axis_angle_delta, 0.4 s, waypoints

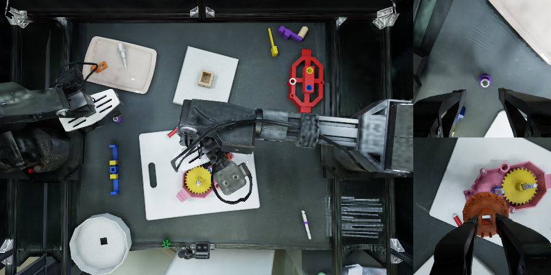R -14 -39 167, -35 -24 -91, -53 85 -2, 20. L 90 275 59, 0 0 -100, 49 -87 0, 45. Camera 15 -8 701, 3 -1 -100, 0 -100 1

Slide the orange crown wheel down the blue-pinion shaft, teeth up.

right position: -1.3 2.5 1.7; rotation: 0.78 0.07 0.62 1.4; gripper: 0.0
left position: 0.0 0.0 0.0; rotation: -0.99 0.12 -0.06 0.1; gripper: 4.6
